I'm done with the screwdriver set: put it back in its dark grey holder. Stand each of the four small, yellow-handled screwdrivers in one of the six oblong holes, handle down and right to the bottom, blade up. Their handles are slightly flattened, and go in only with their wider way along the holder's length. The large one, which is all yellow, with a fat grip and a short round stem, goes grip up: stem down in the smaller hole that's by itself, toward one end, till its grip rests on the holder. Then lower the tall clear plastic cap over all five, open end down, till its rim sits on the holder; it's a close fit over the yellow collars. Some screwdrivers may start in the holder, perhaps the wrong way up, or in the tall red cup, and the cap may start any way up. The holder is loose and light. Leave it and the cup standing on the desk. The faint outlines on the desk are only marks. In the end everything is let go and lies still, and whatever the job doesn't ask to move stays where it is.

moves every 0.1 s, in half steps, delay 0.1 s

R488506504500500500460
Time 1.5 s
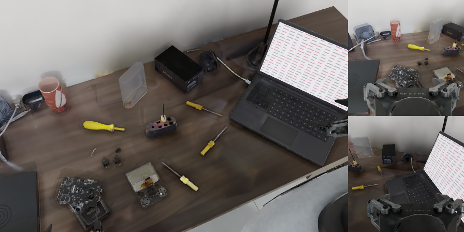C558 R598698381450558565579499561103e651659244 L440701310487559579599499517102e502650176

R475514510501498498460
R441530520501492496460e533514547
R414542529500488494460e542526574
R389556532499480491460
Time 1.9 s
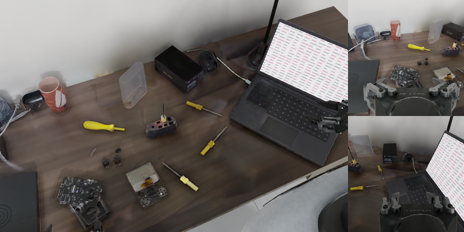C558 R591702384451559564577496563056e654662250 L440701310487559579599499517102e502650176

R378558538502476488466
R375562539505474487481
R375560539505470487492
R377564540503470486500e498544649
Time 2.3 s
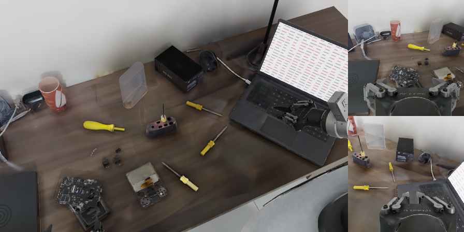C558 R568714391446562557565488575017e657672273 L440701310487559579599499517102e502650176

R378564543503472486500e480540649
R383564542505476487500
R384562543504478491500
R402556537502484494500
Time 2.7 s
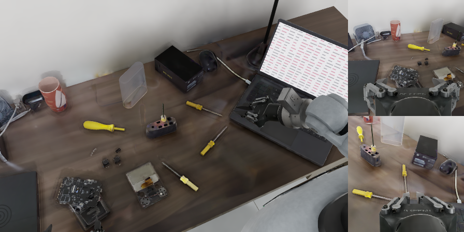C558 R544726399442565548549481585016e652681299 L440701310487559579599499517102e502650176

R422548534501490496500
R451536522
R471526514
R489514506
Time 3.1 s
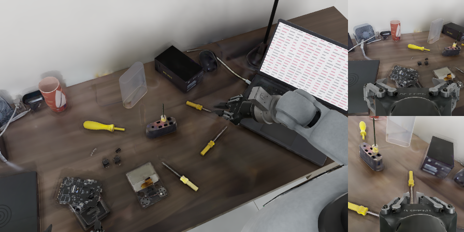C558 R530734405440566545543479588016e643686311 L440701310487559579599499517102e502650176

R497506503
hold
hold
R493506506
R489512511
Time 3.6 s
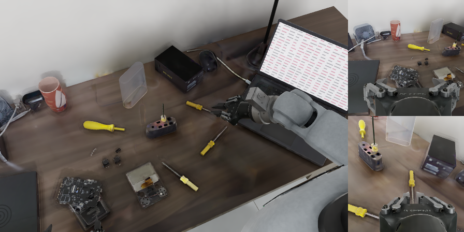C558 R529735405440567545543479588016e641686312 L440701310487559579599499517102e502650176

R484520513500502500493
R481524516501502498493
R480522514500500500495
R482518512
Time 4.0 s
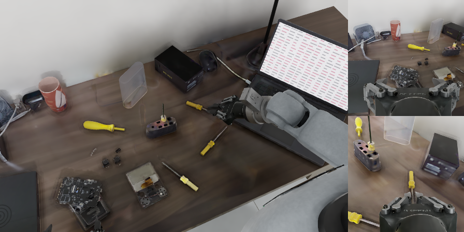C558 R526739408441566546544479587010e637688313 L440701310487559579599499517102e502650176

R491514507
R494508504
R499502502500500500490
R500500500500500500490
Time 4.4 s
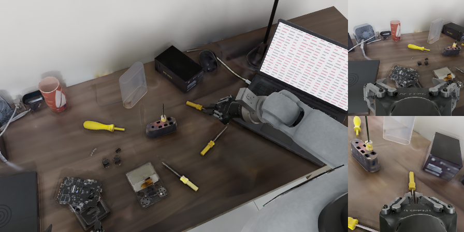C558 R524741410441566546544479587007e635689315 L440701310487559579599499517102e502650176

hold
hold
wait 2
R500490500
R500480500
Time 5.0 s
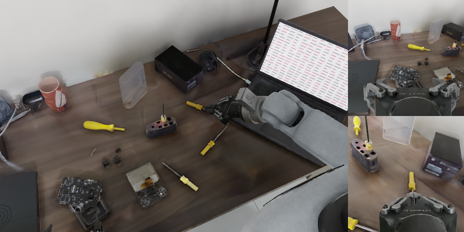C558 R524741410441566546544479587003e635688315 L440701310487559579599499517102e502650176

R500466500
R501456503
R499460504
R499470504
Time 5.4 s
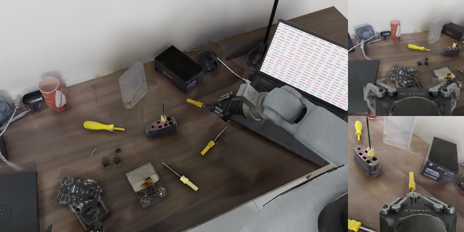C558 R524736409441567545544479588003e636688315 L440701310487559579599499517102e502650176

R501486503
R501494503
Re493504497
hold
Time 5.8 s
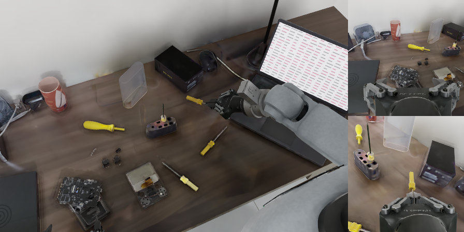C558 R524733409441566546544479587003e636688316 L440701310487559579599499517102e502650176

hold
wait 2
R500496500
R500492500
R497474501511490489498
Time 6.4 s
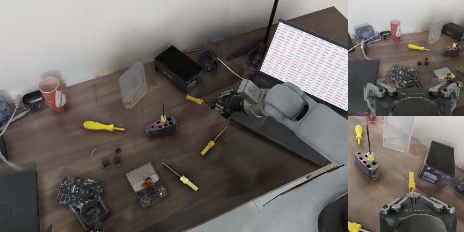C558 R524732409441566545544479587003e636688316 L440701310487559579599499517102e502650176

R496456500522480481498
R490440498543460467498
R487436495555446457498e559440592
R483446493563438449498e557428608
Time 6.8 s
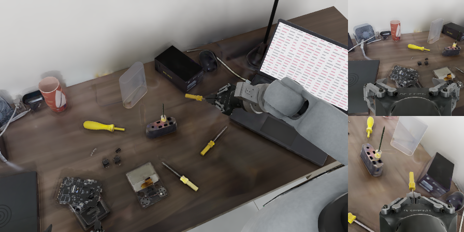C558 R523724409443567548520454587003e638685322 L440701310487559579599499517102e502650176

R475458488562438447498
R467470481559438448498
R466474482559438448498
R467482481559440443498e479468560
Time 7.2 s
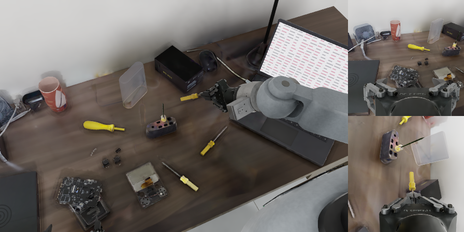C558 R518717407446565553463425554003e644672341 L440701310487559579599499517102e502650176

R465484480557440443498e466478553
R456486474552440443498
R459486480555442442498
R453486477554442444498
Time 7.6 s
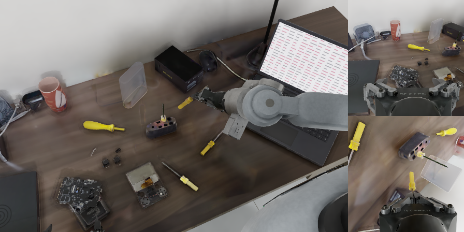C558 R512714404450565557420440498003e638665354 L440701310487559579599499517102e502650176

R452488475550444442498
R453490477540454451498
R452490479532462461498e439492530
R466500487519478478498e457504511
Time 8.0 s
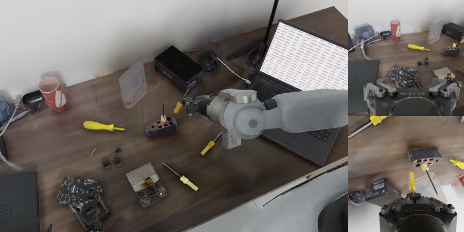C558 R504712399452564560413476457003e628660363 L440701310487559579599499517102e502650176

R476510491508492490498
R491510496
R496502500
R500498504
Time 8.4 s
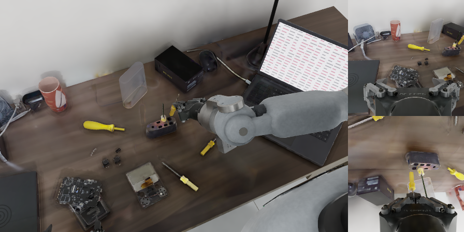C558 R499713396453564561416489446003e622661365 L440701310487559579599499517102e502650176

R500498504
hold
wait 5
R496504494501500503498
R491510490
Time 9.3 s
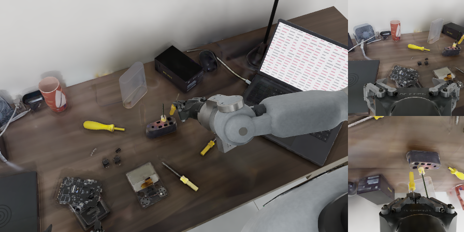C558 R499713397453564561416490446003e622661365 L440701310487559579599499517102e502650176

R487514484
R486510486
R492508493
R497510497
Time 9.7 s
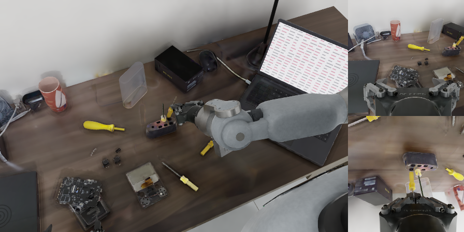C558 R497715395453563562416489446003e620663364 L440701310487559579599499517102e502650176

R499510497
R497508497
R500508496
R501506496
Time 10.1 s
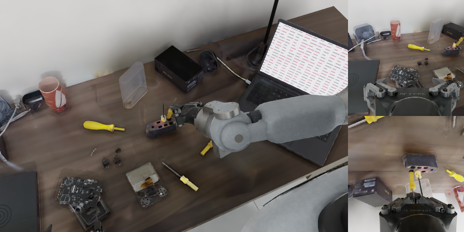C558 R497716395453563562416490446003e620663364 L440701310487559579599499517102e502650176

R502506494
R504504495
R504506495
R507506494
R507506494
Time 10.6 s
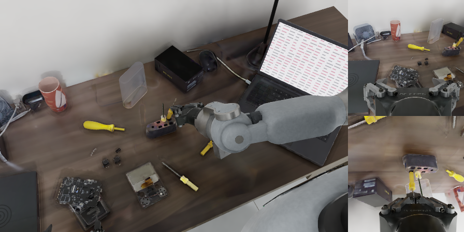C558 R497716395452563562416489446003e620663364 L440701310487559579599499517102e502650176

R504506495497500497498
R499506497494500489498
R496506500489500483498
R491502507489500483498
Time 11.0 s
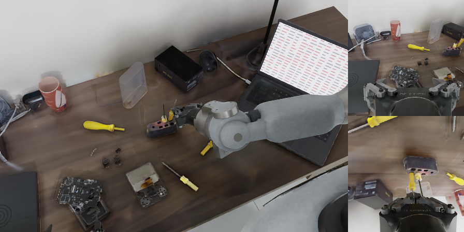C558 R498717394456567560416492446003e618663364 L440701310487559579599499517102e502650176

R491504507491500484498
R493502506495500492498
R495500502
hold
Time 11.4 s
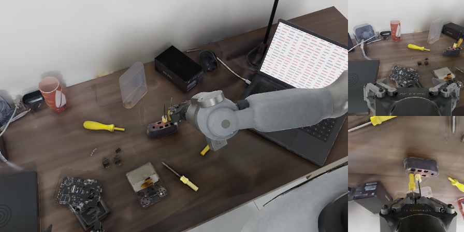C558 R496718395462573556415497447003e612662367 L440701310487559579599499517102e502650176

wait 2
R497502503498500495498
R494508504494500489498
R494512504497500492498
R496516505
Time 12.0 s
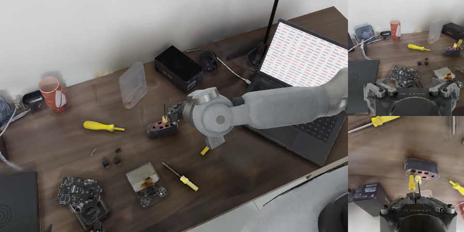C558 R496719395465576554415499447003e610661367 L440701310487559579599499517102e502650176

R502526501
R503528499
R501524498
R501520498
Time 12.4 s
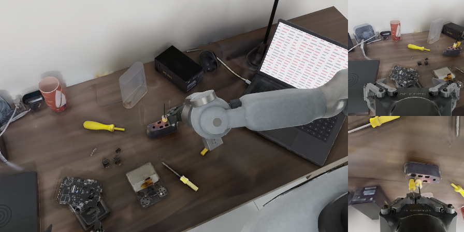C558 R496723396465577554415499447003e609662366 L440701310487559579599499517102e502650176

R501514498
R501510498
R498504499500500500514
R499502497500500500509e498494506
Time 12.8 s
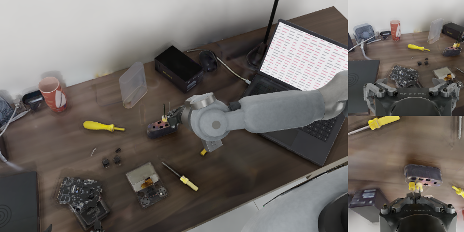C558 R496725396465577554415500447004e609663366 L440701310487559579599499517102e502650176

R501502498500500500507
hold
hold
hold
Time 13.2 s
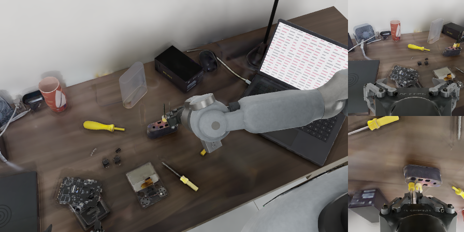C558 R495726396465577554415500447011e609662367 L440701310487559579599499517102e502650176

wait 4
R503490493
R507482488
R526474478493506506500
R544470470485512511500
R565488472462528521505
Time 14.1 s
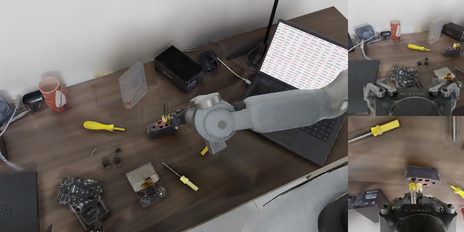C558 R499722392465578552414496449011e614662366 L440701310487559579599499517102e502650176

R574504475443542531505
R576510491435552528500
R569512493434554526500
R563512499434558520500
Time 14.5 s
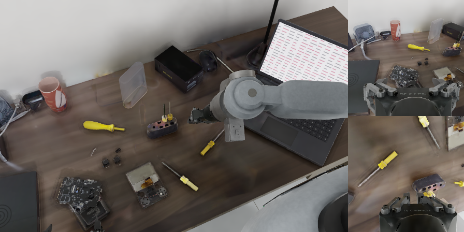C558 R512724386462587532408468479015e628663361 L440701310487559579599499517102e502650176

R569518499431558512500
R571518500433558506500e541492482
R577522502434558500500e540488486
R572530498448546495500
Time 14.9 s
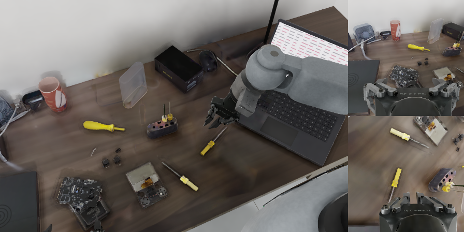C558 R525726383459591498417464542015e640663355 L440701310487559579599499517102e502650176

R567536498462536494500
R535536492478518496500
R509534499493506497500e502494505
R493518497e498492510
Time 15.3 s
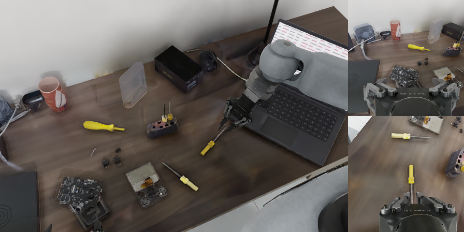C558 R535732382460590485427478565015e644662353 L440701310487559579599499517102e502650176

R501508498
hold
hold
hold
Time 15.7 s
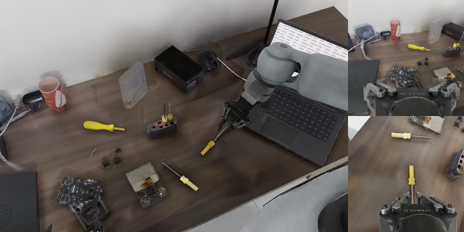C558 R535734381460590485427479565015e644661354 L440701310487559579599499517102e502650176

hold
R496508499
R493514497
R486526492500500500494
R484532492500500500494
R487530490500500500495e490504505
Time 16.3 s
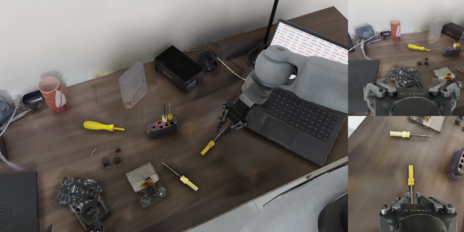C558 R533737381460590485427478565013e643662354 L440701310487559579599499517102e502650176

R490526494e491500507
R493516495
R494508498
R496502499500498500491
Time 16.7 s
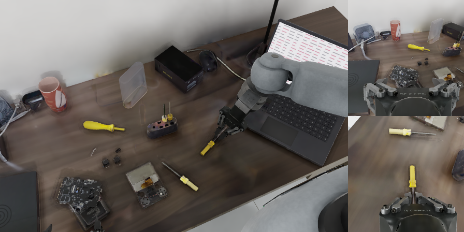C558 R531742380460590485427478565009e641663354 L440701310487559579599499517102e502650176

R498502499500500500491
hold
hold
hold
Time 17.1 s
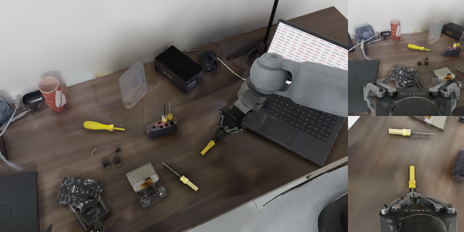C558 R531742380460590485427479565003e641663354 L440701310487559579599499517102e502650176

hold
R498490499
R500480500
R500464500
R500454504
R499460504
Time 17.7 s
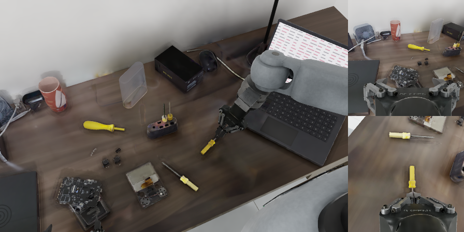C558 R531739379460591485427479565003e641662354 L440701310487559579599499517102e502650176

R499472504e505478515
R500486500e504482512
R503494503
hold
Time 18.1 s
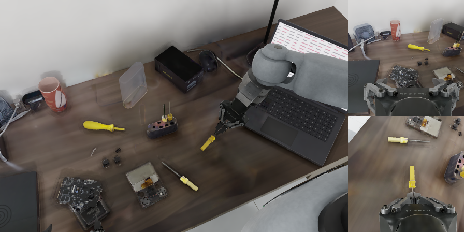C558 R531733380460590485427478565003e642659357 L440701310487559579599499517102e502650176

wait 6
R496490500502498501498
R489478502504496501498
R465470508524484505498
R442468512542472508498
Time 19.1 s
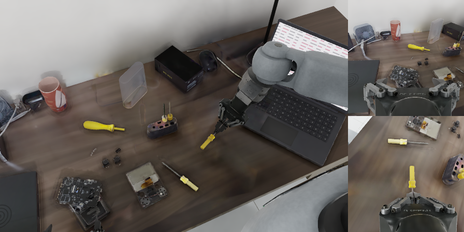C558 R530731381460591488426475562003e642658358 L440701310487559579599499517102e502650176

R425466499553460508498
R426466501562456505498
R432468497566454500498
R438472493565456498498
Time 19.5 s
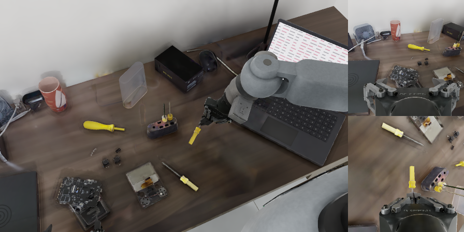C558 R517724385457589515415454526003e637658361 L440701310487559579599499517102e502650176

R440474494564458491498
R444476495564460484498
R439474496564460480498
R439478496565462476498
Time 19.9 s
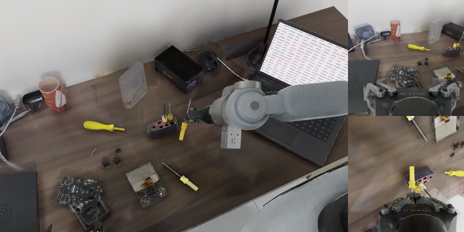C558 R507719387455580541411458483003e629657366 L440701310487559579599499517102e502650176

R435476501565468472498
R435478502562472468498
R431476505549478474498
R439480508537486478498e410504499
